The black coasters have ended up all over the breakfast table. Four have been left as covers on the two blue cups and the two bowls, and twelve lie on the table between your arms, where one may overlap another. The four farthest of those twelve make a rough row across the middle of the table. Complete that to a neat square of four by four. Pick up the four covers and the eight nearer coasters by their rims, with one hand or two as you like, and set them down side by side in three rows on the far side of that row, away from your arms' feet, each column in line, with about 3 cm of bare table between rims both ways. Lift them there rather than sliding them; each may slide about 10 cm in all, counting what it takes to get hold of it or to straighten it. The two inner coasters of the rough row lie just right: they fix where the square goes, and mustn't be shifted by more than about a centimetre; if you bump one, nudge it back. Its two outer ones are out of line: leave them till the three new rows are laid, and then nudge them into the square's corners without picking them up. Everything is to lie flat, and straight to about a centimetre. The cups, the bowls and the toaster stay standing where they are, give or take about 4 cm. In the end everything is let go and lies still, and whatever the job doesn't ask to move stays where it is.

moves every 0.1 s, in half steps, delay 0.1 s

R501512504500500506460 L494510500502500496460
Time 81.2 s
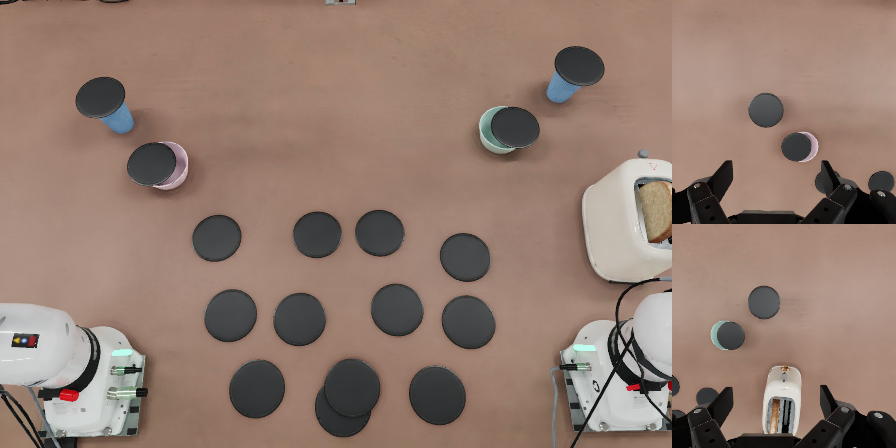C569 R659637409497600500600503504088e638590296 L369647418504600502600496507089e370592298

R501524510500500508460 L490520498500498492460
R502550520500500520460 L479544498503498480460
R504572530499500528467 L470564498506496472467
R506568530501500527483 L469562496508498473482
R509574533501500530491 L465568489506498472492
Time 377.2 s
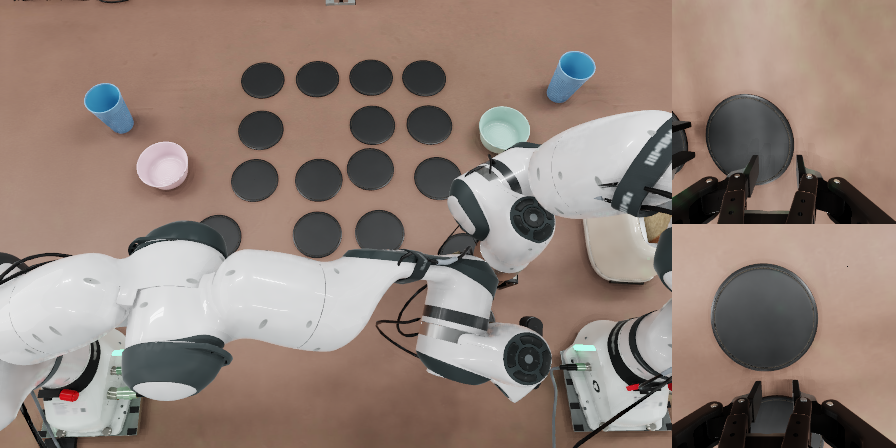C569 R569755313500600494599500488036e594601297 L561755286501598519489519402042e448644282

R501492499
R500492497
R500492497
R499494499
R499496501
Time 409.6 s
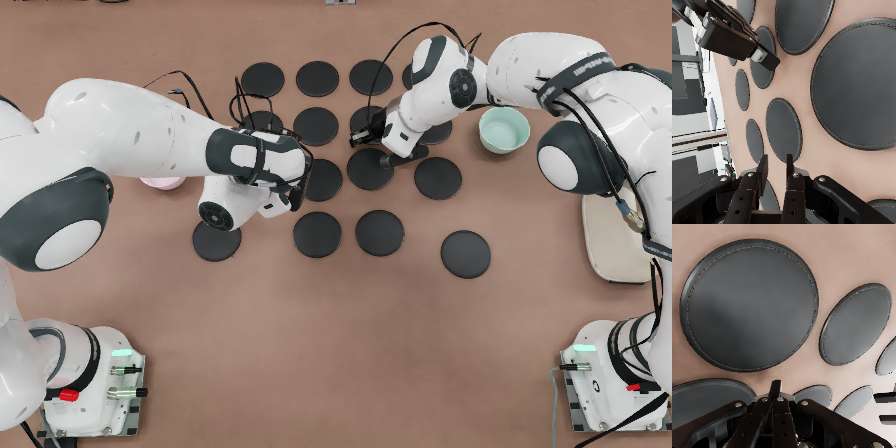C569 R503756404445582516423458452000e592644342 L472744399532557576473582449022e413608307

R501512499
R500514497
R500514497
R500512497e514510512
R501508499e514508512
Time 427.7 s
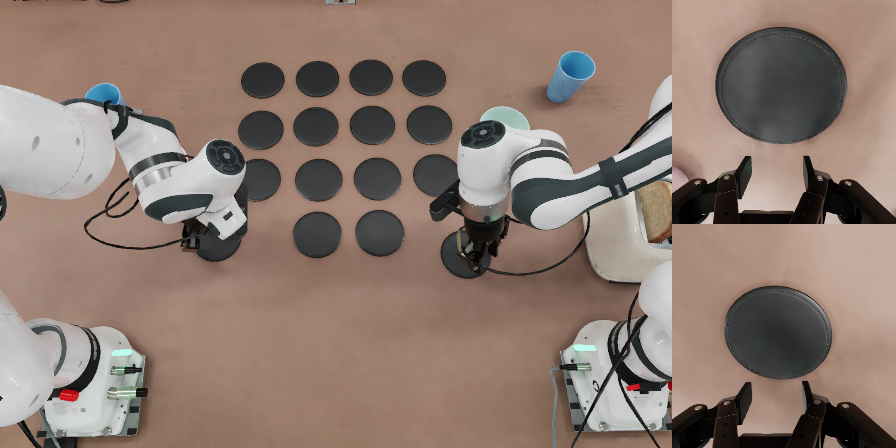C569 R577752324523591465573508568056e663627341 L408755343455589493507496400056e394595299

R526498489512504486500 L494492500507506496500
R526500489512504486500 L496494501507506496500
R524504491510504488500 L496494501507506496500
R526506492510506488500 L496496501507508496500
R524504496512506489500 L496496501507508496500
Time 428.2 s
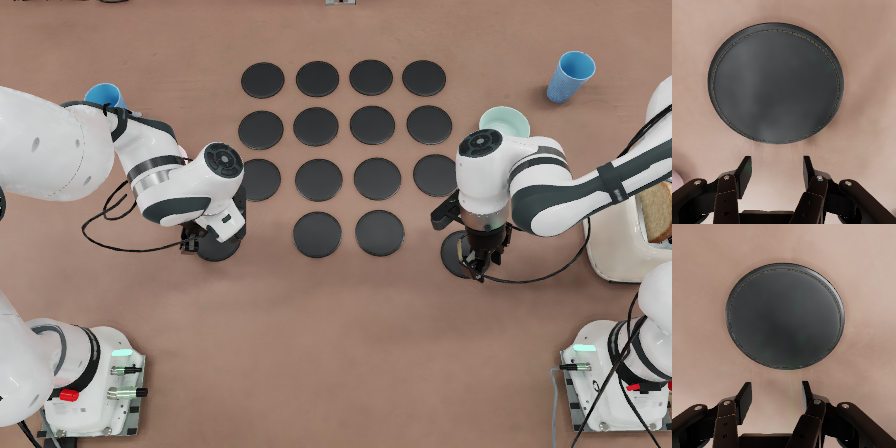C569 R579753320525590463573507568056e662627341 L408755342455589493507496400056e394595298

R523506501512506489500 L496494501506506497500
R520510503512504489500 L496494501506506497500
R518510508512504492500 L497492503506506497500
R515506510513504493500 L497492503506506497500
R511500514514504495500 L497492503506504497500
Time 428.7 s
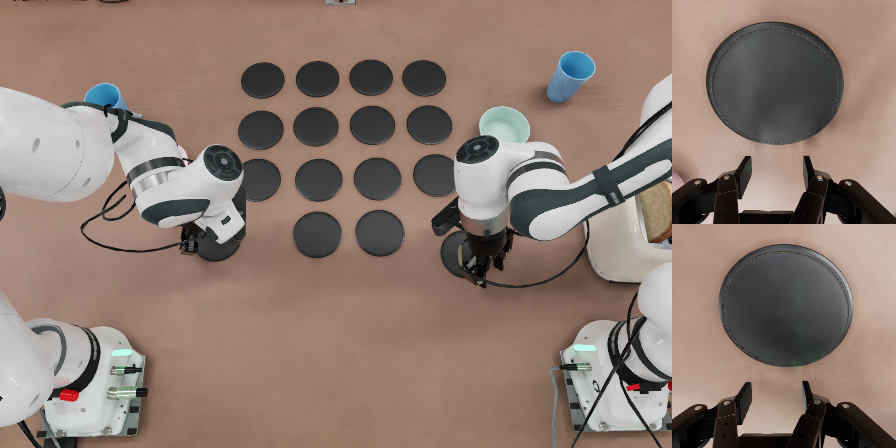C569 R580754318528588462573506568056e661627342 L408756342455589495506497400056e393595298

R511498517514506495500 L497492500
R511498517514506495500 L497492500
R511498517514506495500 L497492500
R511498517514504495500 L499496501
R512498513511500495500
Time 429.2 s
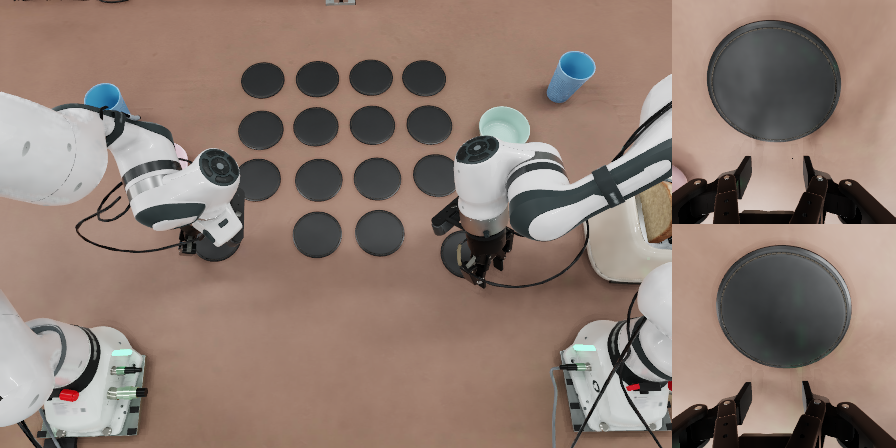C569 R580754319527589463575505566056e660626342 L408754342456590497505499400056e392594297

R514498512510498496500
R511498509507498496500 L500504503
R506498506 L500504503
L501504501
L501504501
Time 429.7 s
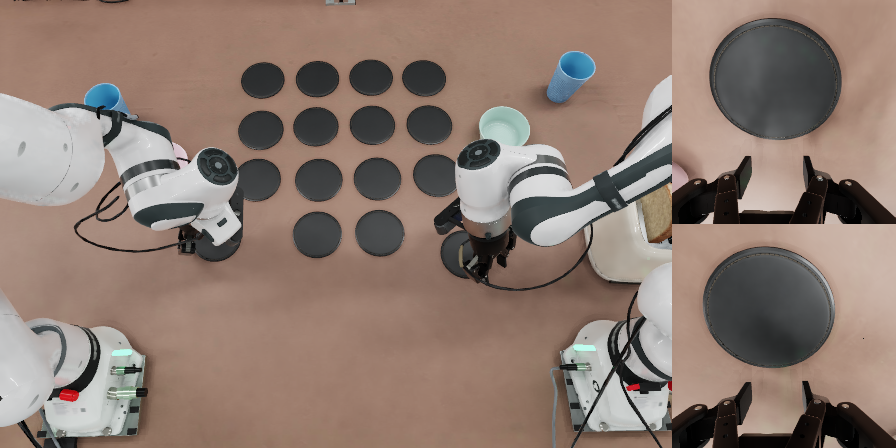C569 R582754320530590468575499567056e658622339 L407754342456590497505499400056e392594297

R494500497 L501504501
R494500497 L500504503
R496500496 L500504503
R494500497 L500504503
R494500497 L501504501
R496500496 L501504501
R494500497
R494500497
R496500498
R496500498
R496500498
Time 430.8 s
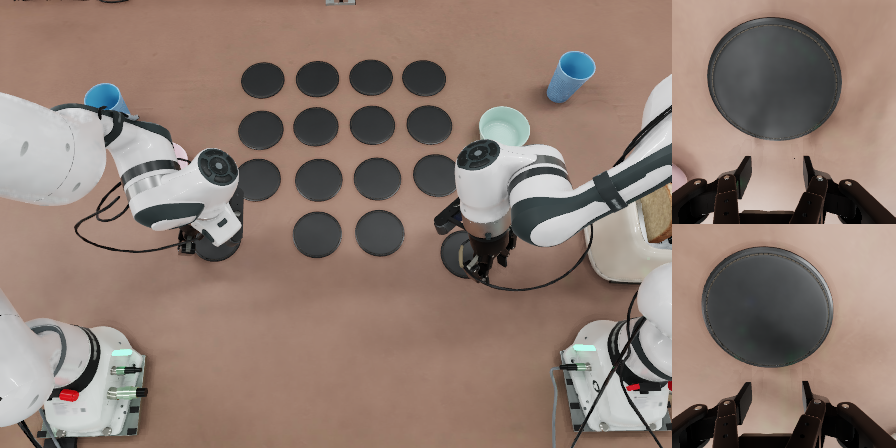C569 R582754320530590468575499566056e657621339 L407755342456590497505499400056e392594297

R496500498
hold
hold
hold
R504500502
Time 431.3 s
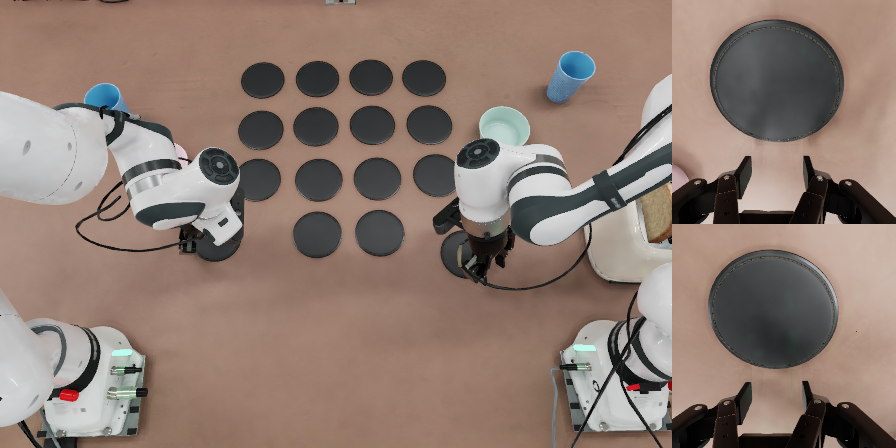C569 R581754320528590467575501566056e658622340 L407755343456590497505499400056e392594297

R507500502
R507500502
R504500502
hold
hold
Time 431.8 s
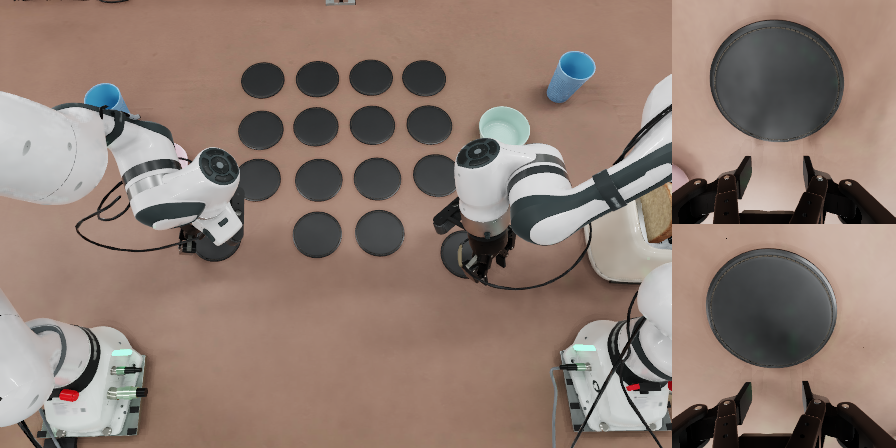C569 R581754320529590467575500566056e658623340 L407755343456590497505499400056e393594297

R497506497499500501500 L499506499
R494510494497500503500 L500514500
R494516494 L500518500
R493520496 L500524500
R490520498 L499522501
R487520501 L498520504
R487520504 L500516506
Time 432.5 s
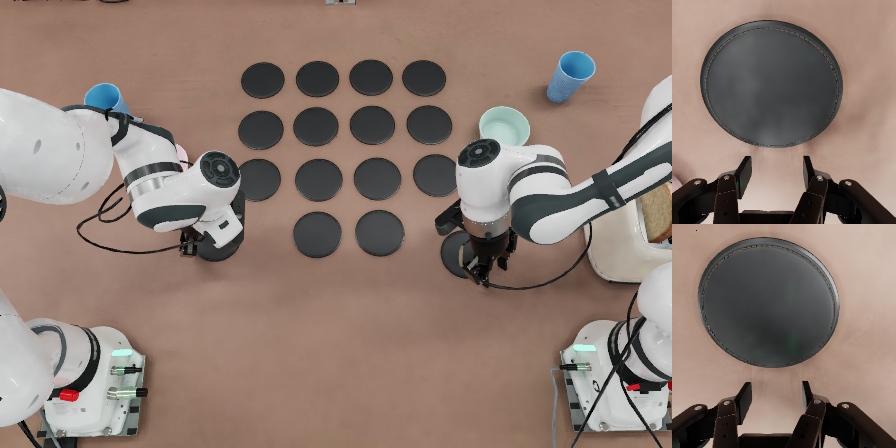C569 R582756319529589464576502565056e659624341 L407758342456590497504498400056e394595299

R486518505 L500514506
R487518507504496504500 L500512506
R488520508504496504500 L500512506
R488520508506496503500 L498512507
R488520508506496503500 L498510507
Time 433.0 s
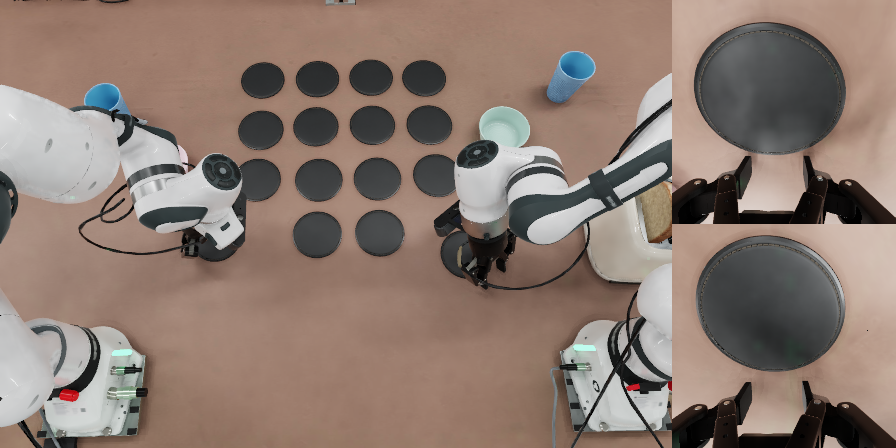C569 R582757318529588463577502564056e658625342 L408759342456590497504498400056e396596300

R488516508506496503500 L497510506
R488514508506496503500 L497510506
R488512508507496504500 L497508506
R490510510507496504500 L498508504
R488508508506496503500 L503506506
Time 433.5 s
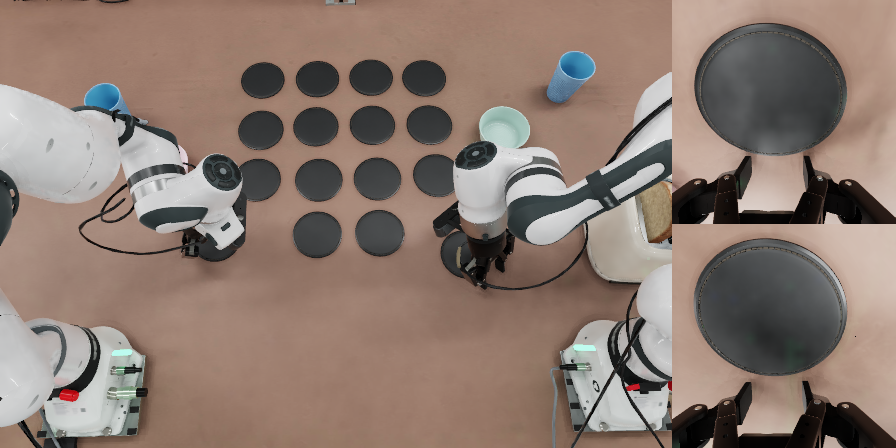C569 R581758319528589464576502565056e657625342 L408759342456590497504499400056e396596300

R488504508 L506506506
R487504512 L510506504
R484504515 L514506503
R484504518 L518506502
R484504518 L523506501
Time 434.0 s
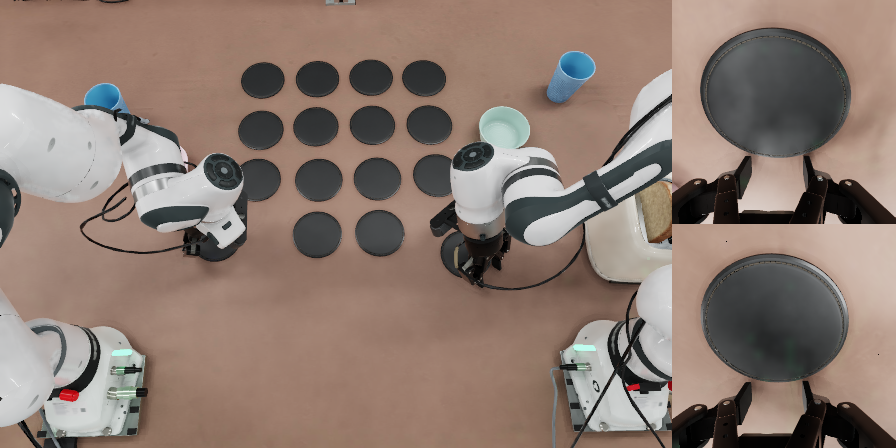C569 R580759320529589466575501566056e656626343 L408759343456590498505499400056e396597301

R484504518 L527506499
R484504518 L528506498
R485504519 L531506495
R485504519 L533506494
R484504521 L536506494
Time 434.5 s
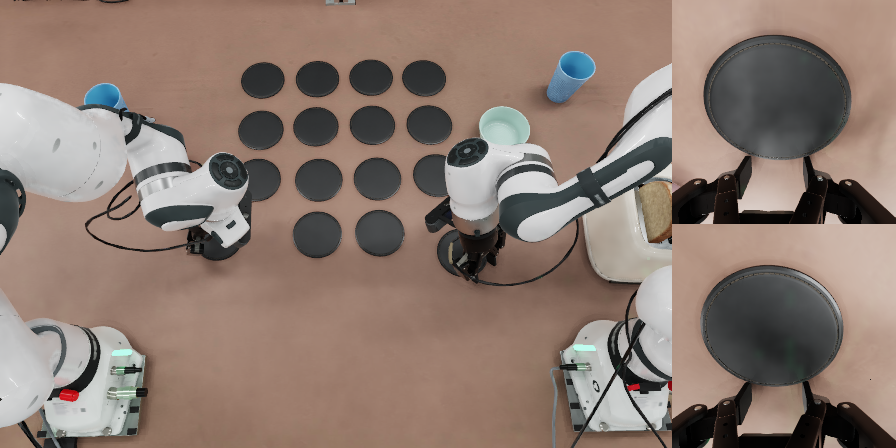C569 R577759323528590466575501566056e654626344 L411759344456590499503500400056e397597301

R482504522 L538506491
R481504524 L540506490
R481504526 L541506488
R500500500500500500500 L500500500500500500500
R500500500 L500500500
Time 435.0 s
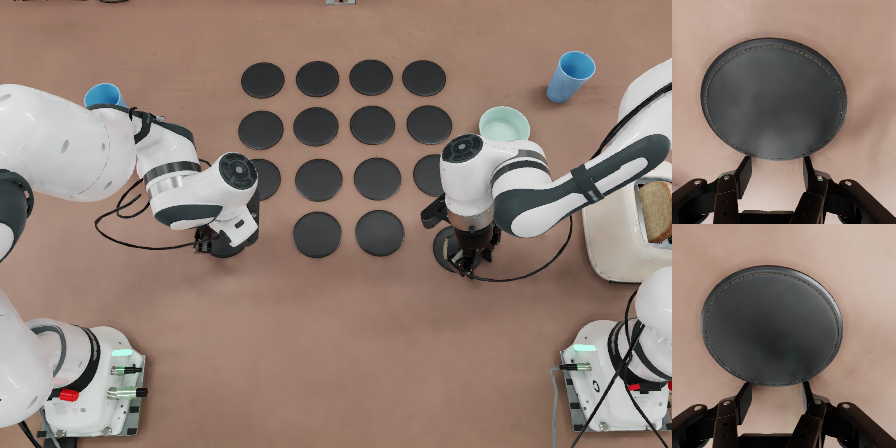C569 R575759325528590467576501565056e653627345 L415759345456590500502501400056e399598301

R504500496 L496500498
R504500496 L496500498
R501500499 L499502499497496500500
R501500501499498499500 L503504497497494500500
R497500506 L507504496497494500500
R494500508 L513504496497494500500
R491500514 L517504495497494500500
R488502517 L523504495497494500500
R487502521 L527504494497494500500
R485502522 L531504492496494498500
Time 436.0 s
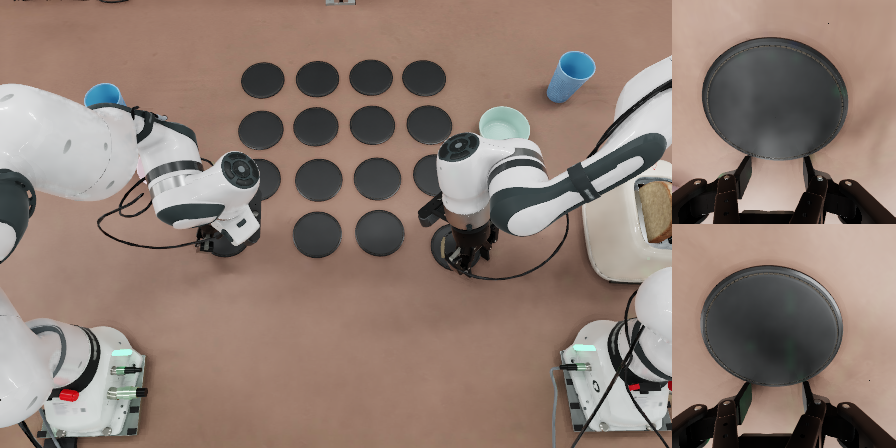C569 R574759326528590467575500566056e652627345 L416759346456590500503501400056e399598302

R500500500500500500500 L500500500500500500500
L500500500
R503500497
R503500497
R501500499 L500502497497498500500
R500500503499498499500 L503504497496496501500
R497500506 L510504496496496501500
R494500511 L514504495496496501500
R491500514 L519504493497496500500
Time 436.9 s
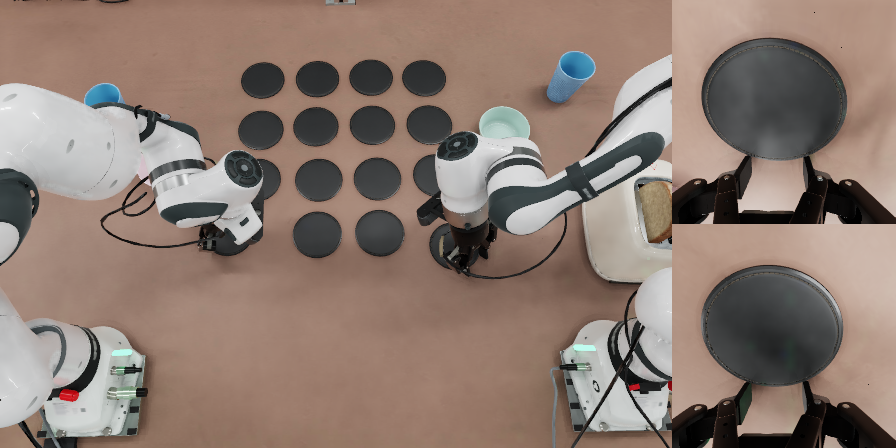C569 R574759326529590467575500566056e651628346 L417759346456590500503501400056e400598302

R490500518 L523504492496496498500
R487500521 L527504491496494498500
R488500522 L533504488496494498500
R487500524 L536504488496494498500
R487500524 L539504485497496500500
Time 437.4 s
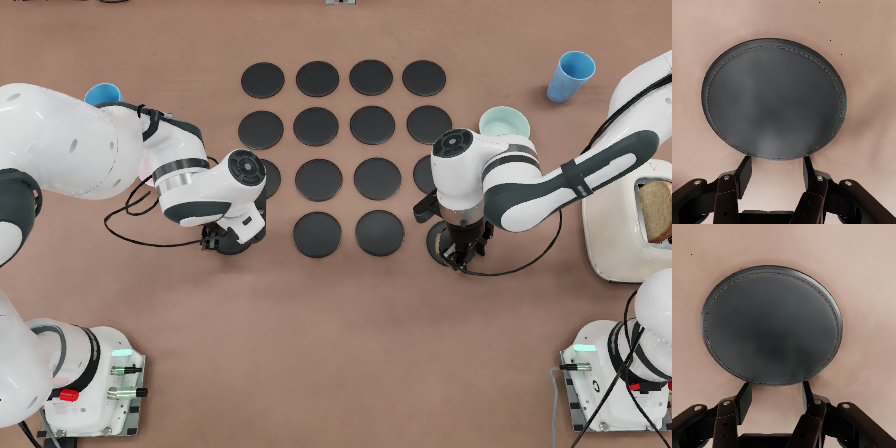C569 R571759329529590468575500566056e650628346 L419759347456590500503501400056e401599302

R488500525 L539504483
R487500527 L540504481496496501500
R485500528 L542504480494496500500
R484500529 L543504478494494500500
R487500527 L543504478494496500500
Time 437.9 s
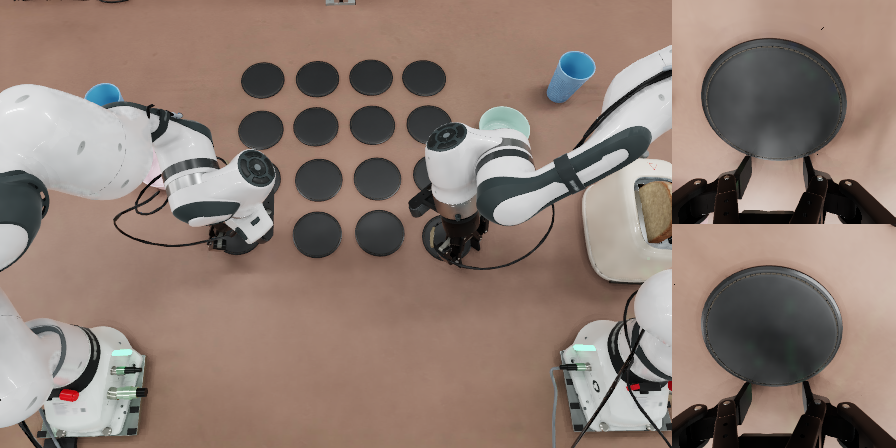C569 R569759332529590468576499566056e648629347 L423759347456590500503501400056e402600303

R490500521 L543504478494496500500
R493500515 L536504480496496501500
R497500511 L534504478496496501500
R498500510 L534504478497494500500
R500500508 L534504478496494498500
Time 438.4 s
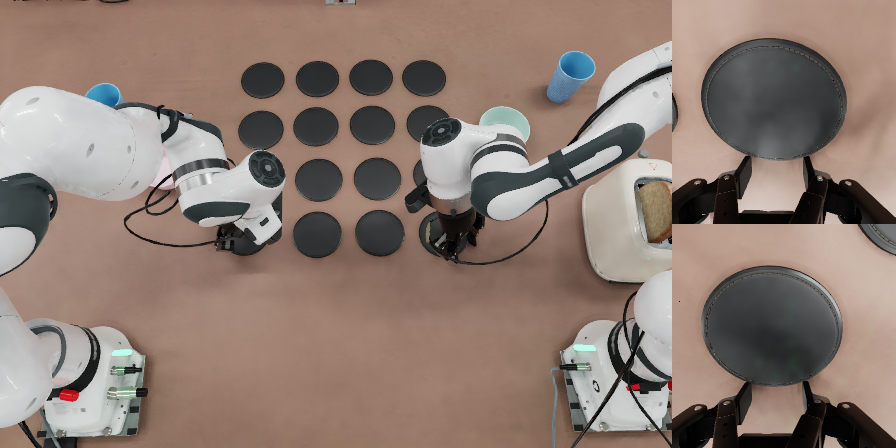C569 R568759334529590468575499566056e647630348 L427759346456590500502501400056e404600303

R500500508 L532504478496494498500
R500500508 L529504478494496500500
R498500507 L526502478494496500500
R500500506 L523500478494496500500
L522500479494496500500
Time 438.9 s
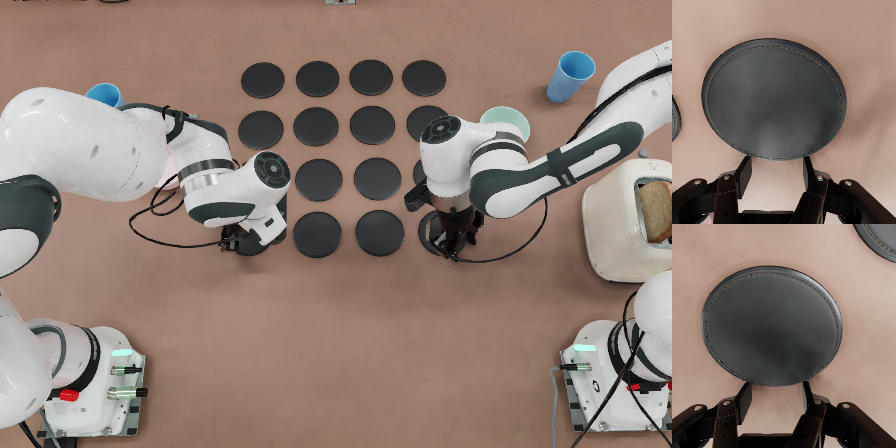C569 R568759335529590467575500566056e647631348 L429759346456590500503501400056e404601303

L519500479496496498500
L516500479496496498500
L516500479496494498500
L516500479496494498500
L513500482
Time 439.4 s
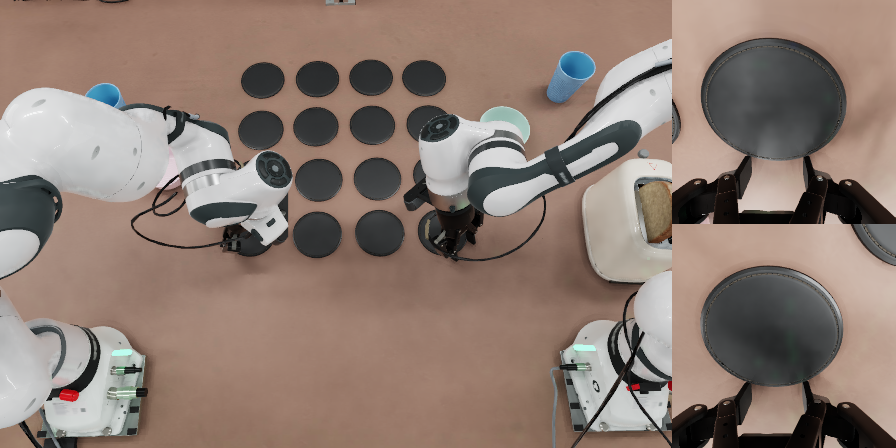C569 R568759335529590467575500566056e647631348 L430759345456590499504501400056e405601303

L506500489
L502498493
L500498494
hold
hold
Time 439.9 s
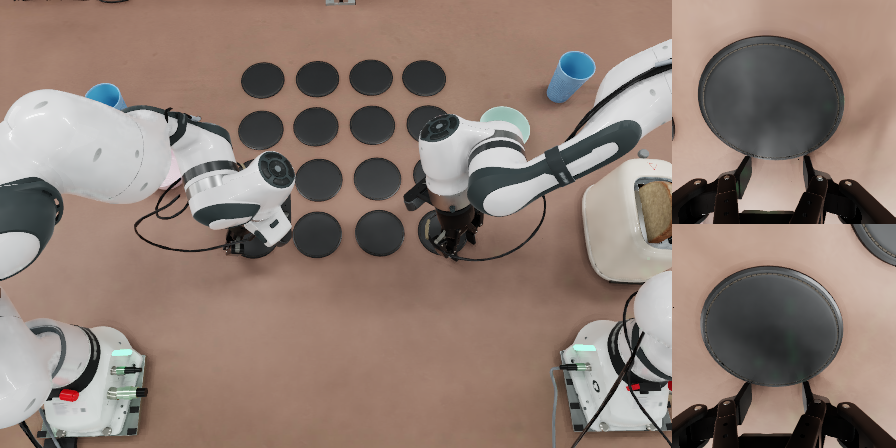C569 R568759335529590467575500566056e647631348 L431759343457590497506500400056e405601303

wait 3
L497498503
L497498503
hold
hold
R506496494 L493496501
R509494489 L487494498
R513482485 L484482498
R516470482 L479470498
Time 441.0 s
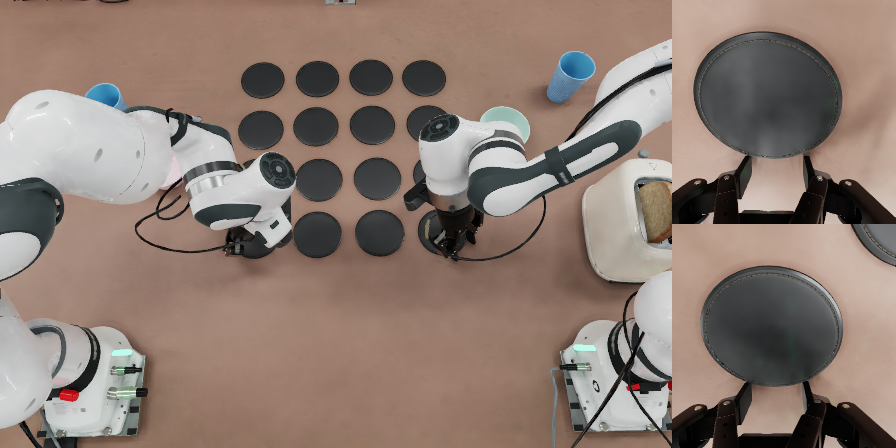C569 R568759335529590467575500566056e647631348 L431759343456590497506499400056e405601302

R517458481 L480460497
R517448481 L482448498
R523420481501500499532 L478422491500502497533
R529400478501498499532 L475400482500502497533
R542372474504498499532 L467372471500502497532
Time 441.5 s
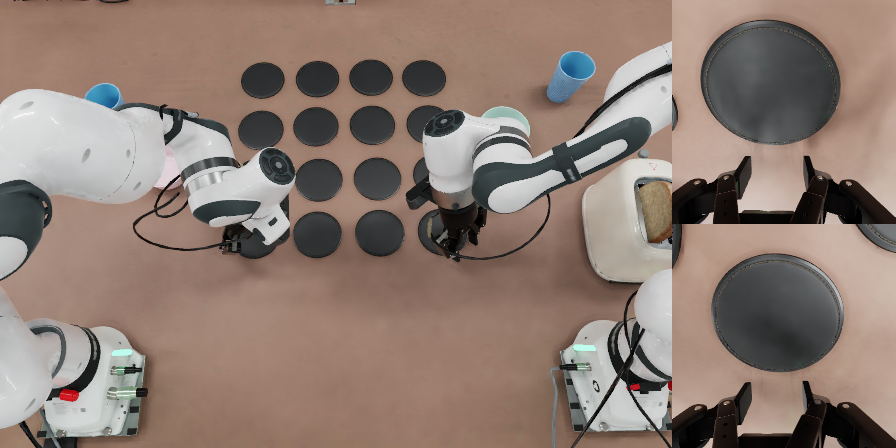C569 R568749332527589463576504565075e653627344 L429751343454589496506499400075e399597297

R554358470506496497520e559394402 L461352462502504496520
R562362469507494496507e559394397 L459352459502504493508
R566376471510494493500 L457360458502504493500
R557410476509494492500 L461392465502502493500
R547438480509494492500 L467422471503502494500
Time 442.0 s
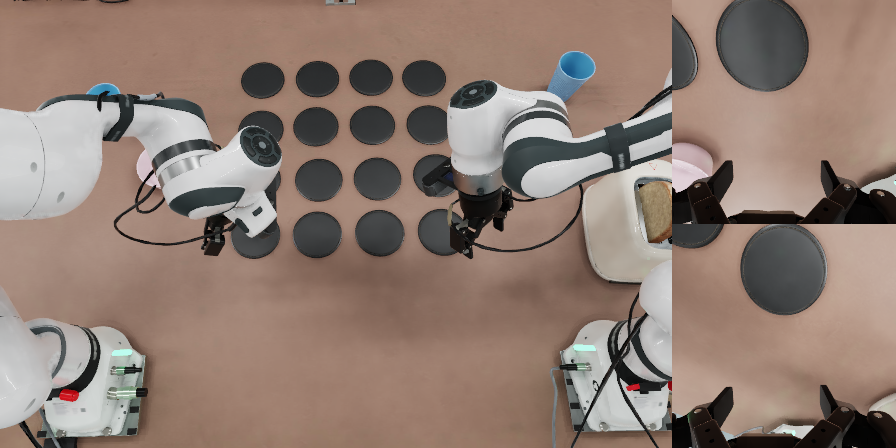C569 R573728328526590464577504564088e662620336 L425729338454589496506498400088e386590286

R534466487506494494500 L476458481503502494500
R526482489504494493500 L483480485
R521490493503496494500 L489492488
R518490496503496494500 L492496491
R517490498504496496500 L493494493
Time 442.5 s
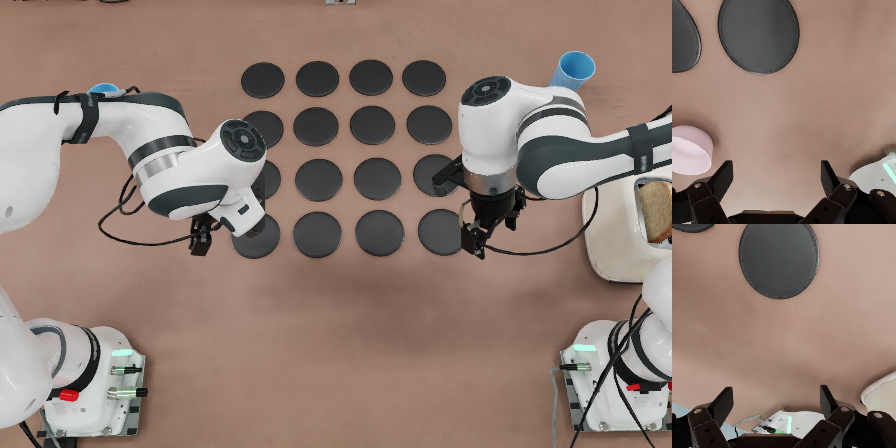C569 R575725326526590464576503565088e665617332 L423725336455589496506499400088e379588280

R517490498504496496500 L494494494
R516492499504496496500 L496494496
R514494500504496496500 L497492497
R508498503504498496500 L499494499
R503500503
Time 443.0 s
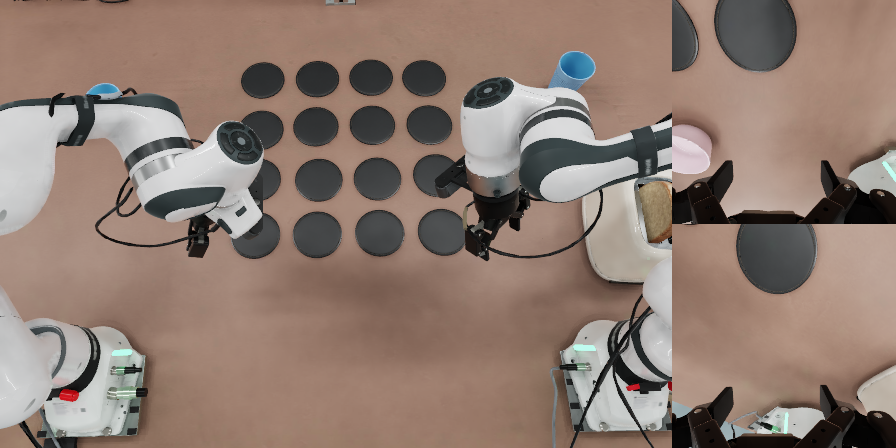C569 R577723326529589466575501566088e665614330 L422724335455589497505499400088e378588279

hold
R496500501 L503504503
R493500498 L503506503
R493500498 L503506503
R493500498 L503504503
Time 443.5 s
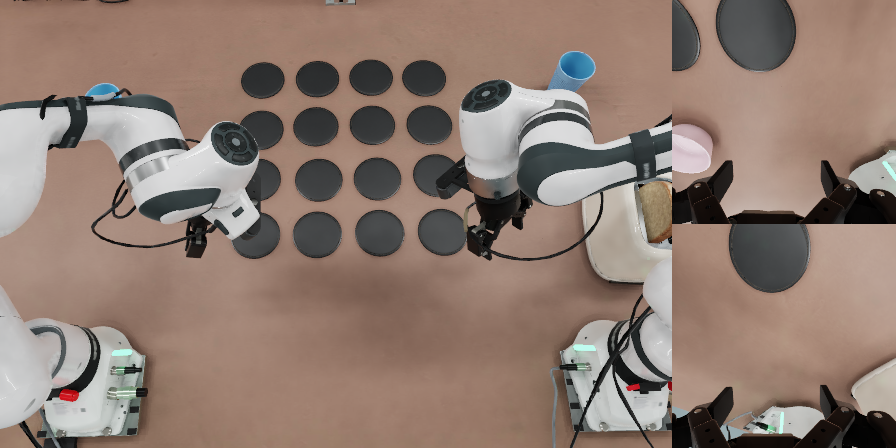C569 R578723326530589467575499566088e664612328 L422724335457590497505500400088e377588277

R493500498 L503504503
R493500498 L501504501
R496500498 L501504501
R496500498 L501504501
L501504501
